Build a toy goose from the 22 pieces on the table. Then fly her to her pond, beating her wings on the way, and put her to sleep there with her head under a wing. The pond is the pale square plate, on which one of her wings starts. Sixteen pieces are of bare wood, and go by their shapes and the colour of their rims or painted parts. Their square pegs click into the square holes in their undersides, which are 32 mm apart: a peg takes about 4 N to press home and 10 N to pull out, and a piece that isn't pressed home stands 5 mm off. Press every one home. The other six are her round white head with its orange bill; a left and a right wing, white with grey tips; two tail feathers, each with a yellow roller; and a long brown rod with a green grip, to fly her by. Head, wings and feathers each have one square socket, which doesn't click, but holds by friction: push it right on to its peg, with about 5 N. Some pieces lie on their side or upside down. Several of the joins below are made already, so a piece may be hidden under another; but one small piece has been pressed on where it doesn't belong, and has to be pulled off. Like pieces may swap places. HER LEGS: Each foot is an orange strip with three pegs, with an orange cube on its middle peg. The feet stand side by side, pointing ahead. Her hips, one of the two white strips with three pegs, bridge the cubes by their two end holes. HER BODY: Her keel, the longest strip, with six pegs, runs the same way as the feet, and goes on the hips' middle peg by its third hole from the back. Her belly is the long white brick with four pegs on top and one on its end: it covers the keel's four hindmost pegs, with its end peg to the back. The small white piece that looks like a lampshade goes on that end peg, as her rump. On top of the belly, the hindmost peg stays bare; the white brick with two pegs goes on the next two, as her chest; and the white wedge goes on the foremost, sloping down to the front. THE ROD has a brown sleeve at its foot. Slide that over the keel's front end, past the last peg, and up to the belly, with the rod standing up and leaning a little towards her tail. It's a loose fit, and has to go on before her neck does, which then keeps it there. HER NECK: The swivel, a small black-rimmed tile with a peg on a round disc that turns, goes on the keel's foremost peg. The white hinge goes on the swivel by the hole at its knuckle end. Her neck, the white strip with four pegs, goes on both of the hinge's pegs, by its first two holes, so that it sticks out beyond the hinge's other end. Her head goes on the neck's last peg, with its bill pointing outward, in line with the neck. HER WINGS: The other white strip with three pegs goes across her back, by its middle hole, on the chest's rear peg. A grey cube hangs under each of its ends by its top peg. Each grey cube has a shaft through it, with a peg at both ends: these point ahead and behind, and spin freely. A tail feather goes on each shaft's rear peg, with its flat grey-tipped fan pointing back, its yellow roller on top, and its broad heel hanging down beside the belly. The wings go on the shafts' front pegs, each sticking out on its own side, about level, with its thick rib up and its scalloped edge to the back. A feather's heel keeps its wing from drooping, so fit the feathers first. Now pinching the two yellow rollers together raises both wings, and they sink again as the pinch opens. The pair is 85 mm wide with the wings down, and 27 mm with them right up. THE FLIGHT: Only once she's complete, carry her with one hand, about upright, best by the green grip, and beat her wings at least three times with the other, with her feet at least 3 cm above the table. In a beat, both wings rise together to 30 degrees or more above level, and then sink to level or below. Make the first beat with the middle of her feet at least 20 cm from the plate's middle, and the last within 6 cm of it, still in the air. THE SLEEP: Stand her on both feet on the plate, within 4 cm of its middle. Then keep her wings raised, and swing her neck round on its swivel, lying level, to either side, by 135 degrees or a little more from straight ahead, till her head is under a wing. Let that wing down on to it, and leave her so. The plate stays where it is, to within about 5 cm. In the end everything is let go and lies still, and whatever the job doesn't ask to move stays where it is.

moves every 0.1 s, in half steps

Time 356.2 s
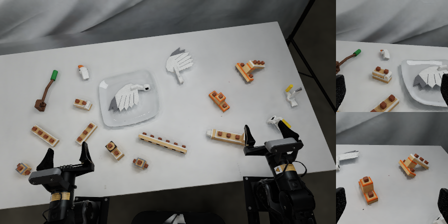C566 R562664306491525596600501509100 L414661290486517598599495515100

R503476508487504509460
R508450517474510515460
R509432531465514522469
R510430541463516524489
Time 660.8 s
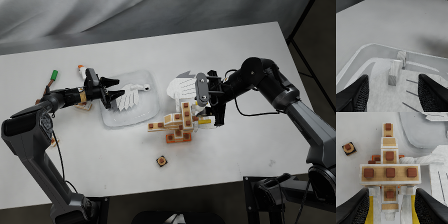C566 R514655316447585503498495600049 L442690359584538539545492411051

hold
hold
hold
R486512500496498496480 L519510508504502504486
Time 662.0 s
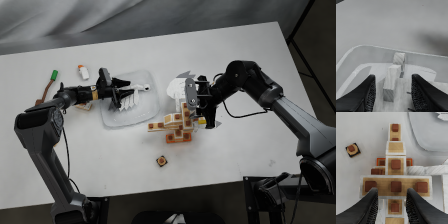C566 R508661314451587497494499600030 L452696362584541535540496408037

R489524507 L516508516
R489524507 L516508516
R487524507 L516508516
R487524507 L516510516
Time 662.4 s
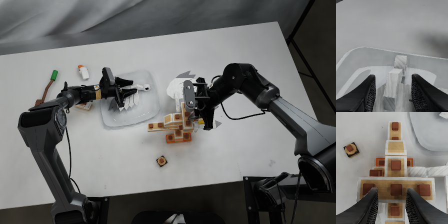C566 R507664314451587498494500600030 L454697363584541535540496408037

R487520505 L515508514
R491516505 L509506511
R491512505 L503502510
R493510505 L501502508
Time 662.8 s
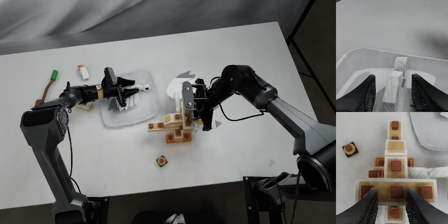C566 R507665314451587498494499600030 L456697364584541535540496408037

R493508505 L501502508
R493508505 L501502508
R493508505 L501502506
R493506505500500500470 L502502504500498502464
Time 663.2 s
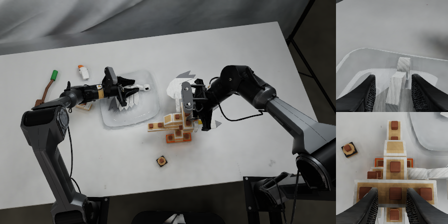C566 R506666315452587498495499600023 L456698365583541537542497409030

R496504504500500500470 L500500502500500502464
R498502502500498500484 L500500500500500500478
R498500500500498500488 L500500500500500500489
R498500500500498500488 L498500500500500500490
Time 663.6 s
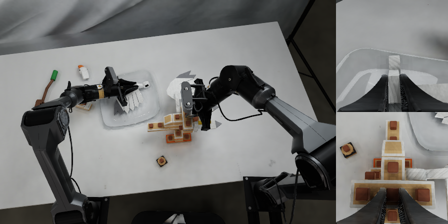C566 R506666315452587498495499600013 L456698365583541537542497409012

R500500500500498500488 L498500500500500500490
hold
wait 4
R502490500500504500490
R504480502500508500490
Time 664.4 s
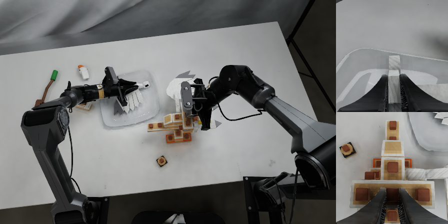C566 R506666315452587498495499600013 L456698365583541537542497409012

R509480507500522500490
R515482510502536500490
R521484514504546500490
R522486516506550501490
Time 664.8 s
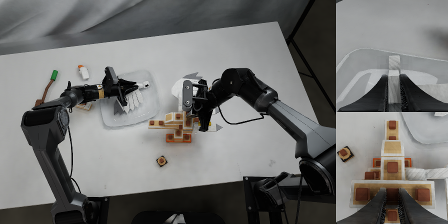C566 R507666315453588503510502600013 L456698365583541537542497409012

R524486521506552501490
R526486523506552501490
R525486525508552503490
R525486525508552503490
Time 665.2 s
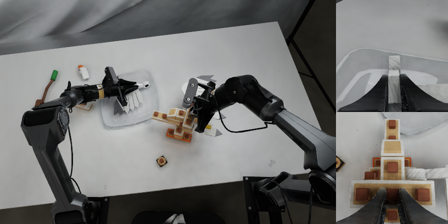C566 R509666316455588514535502594013 L456698365583541537542497409012

R527486525510552503490
R527486525510552501490
R527486525510552501490 L502482498
R527486525508552503490 L502462496
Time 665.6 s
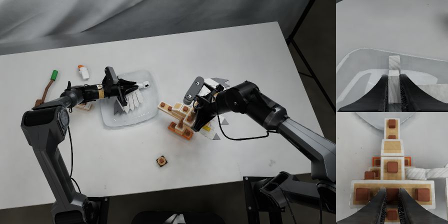C566 R511666318462589526557501582013 L456697365583541537542497409012

R527486527508552503490 L513438493
R527486525508552503490 L521420490
R526486523510546503490 L546428481500496500490
R526484523510542503490 L567444473500494500490
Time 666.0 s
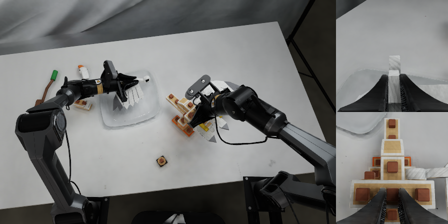C566 R513666321470589535576501565013 L460686364583541538542499409012

R524484521510536503490 L571462471500492500490
R518488518508524503490 L570464467500490500490
R513490513508514503490 L568464463500488500490
R509490511508506501490 L562466462502490500490
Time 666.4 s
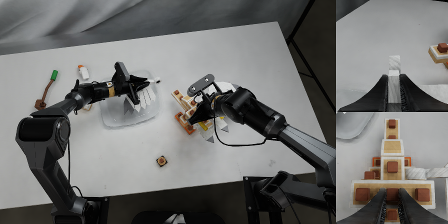C566 R515666322474589538583500556012 L471681358581542542546500411012

R507492511508504501490 L561468454500490502490
R509494511508504501490 L558470446500490502490
R509496511508504501490 L552474447498490502490
R509500511508504501490 L547478439498490502490
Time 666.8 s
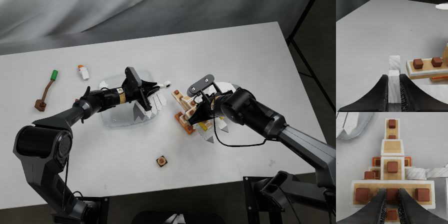C566 R515666322474588539583500556013 L481677350578543545549501413012

R509502511508504501490 L543484432496490504490
R509504511506504501490 L537486434496490504490
R509502511506502501490 L531490433494490503490
R511502511506502501490 L523494436494490503490
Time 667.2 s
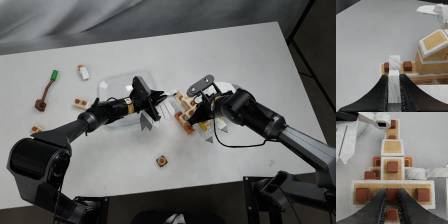C566 R514666322474588539583500556013 L487676340575547547553501415011

R511502511506502501490 L516496441494492503490
R511502511506504501490 L513498449496494504490
R511502511506504501490 L508496465496496502490
R511502511504504500490 L507496471
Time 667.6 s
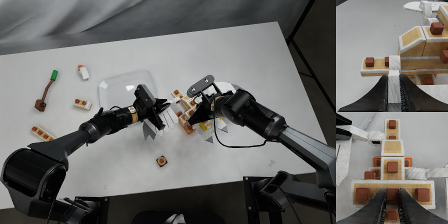C566 R514666322473588540583500556013 L489676333573549548555500416011

R511502511 L509496475
R511502511 L513498473
R511502511504504500490 L515496471
R511502511504504500490 L513496473
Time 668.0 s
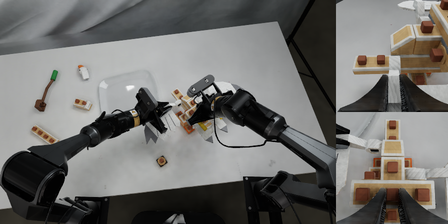C566 R514666322473588540583500555013 L491676330572550548555500417011

R509502509 L511496477
R510502505 L509496477
R510502503 L506496483
R510502503 L501496488
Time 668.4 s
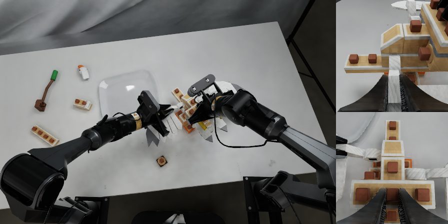C566 R514666323473587541584501555013 L492676327572549548555500417011

R508502503 L499496492
R508502503 L499496492
R508502503 L499496492
R508502503 L499496492
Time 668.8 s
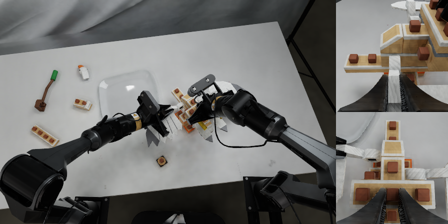C566 R514666323472587541584501555013 L492676327572549548555500417011

R508502503 L501496494
R508504503 L500498496
R508502503
R508502503
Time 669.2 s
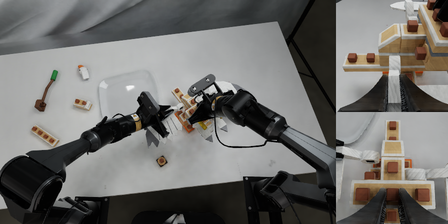C566 R515666323473587541584501555013 L492675326572549548555500417011

R508502501
R508502501
R508502501 L504492498500498502490
R508502501 L508486497
R508502501 L513478495502498502490
R508502501 L517472496504500504490
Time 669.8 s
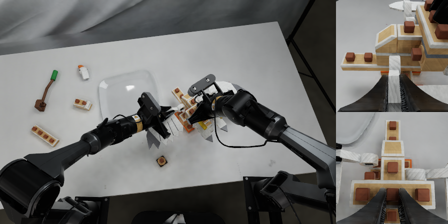C566 R515666323473587541584501554013 L493674325571551549557500418011

R508502501 L516470498506500505490
R508502501 L514472500
R508504501 L512480497
R506502501 L510488497
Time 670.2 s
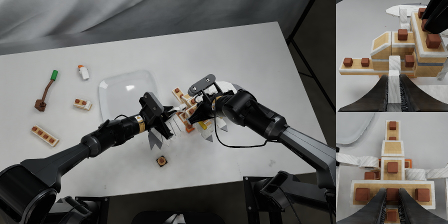C566 R515666323472587541584501554013 L495672324570552549557501418011

R508502501 L508490499
R508502501 L508490501
R508502501 L506492503
R506502501 L504492502
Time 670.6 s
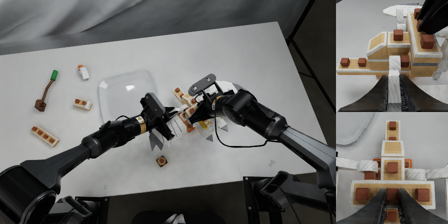C566 R515666324473587542584500554013 L496671323570552549557501418011

R504502498 L504492504
R502502496 L504494504
R502502496 L504494504
R500502496 L502494504
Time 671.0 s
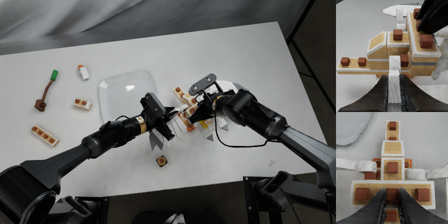C566 R515666324473587542584500554013 L496671323570551550557502418011

R500502496 L502494504
R500502496 L502494502
R500502496 L502494502
L502496502
hold
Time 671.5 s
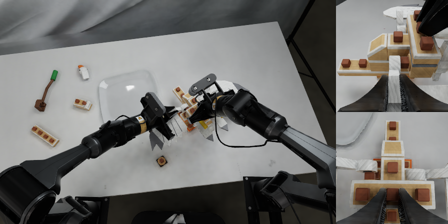C566 R515666324473587542584500554013 L496670323570551550557502418011

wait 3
L502500504
L503500508
L503500508500500498490
L503506506
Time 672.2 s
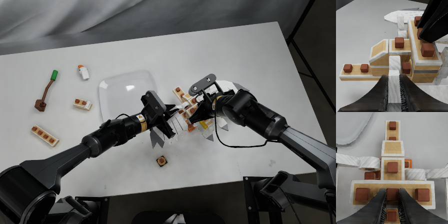C566 R515666324473587542584500554013 L497669324571550550557503418011

L502510504
L502510504
L502510504
L502510504
L502510502
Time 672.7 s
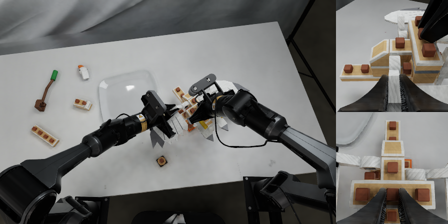C566 R515666324473587542584500554013 L497669325570550551557504418011

L500508502
L500506500
hold
hold
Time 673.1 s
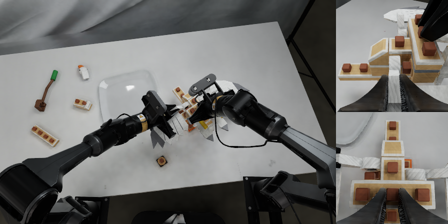C566 R515666324473587542584499554013 L497670324571550550556503417011

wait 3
L498504500
L498508498
L498508498
L498506498
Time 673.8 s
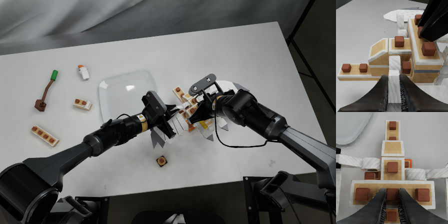C566 R515666324473587542584500554013 L497670324571549550556503417011

L503504494
L505504488
L505504488
L505504488
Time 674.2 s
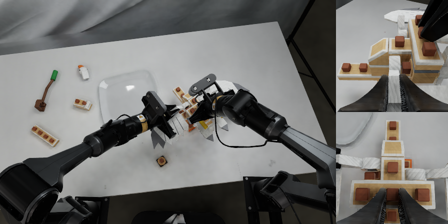C566 R515666324473587542584499554013 L497670324571549551557502418011

L505504487
L506504485
L505504487
L505504487
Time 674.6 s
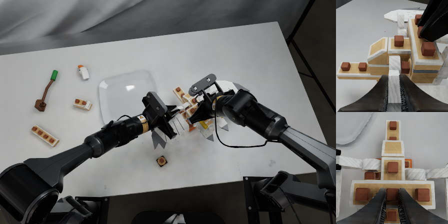C566 R515666324473587542584499554013 L497670324571549551558501418011

L503502488
L503502488
L503502488
L503502490
